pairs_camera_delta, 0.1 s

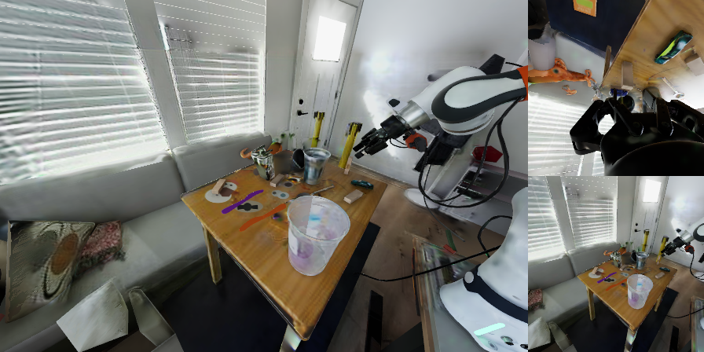R 369 -94 659, -58 54 61, -31 54 -78, 58. Camera 371, 1 -84 -54

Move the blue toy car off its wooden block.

position x=-23 y=-16 z=+8 rotation rx=+1.7 ry=-8.9 rz=-11.1 grip=-1
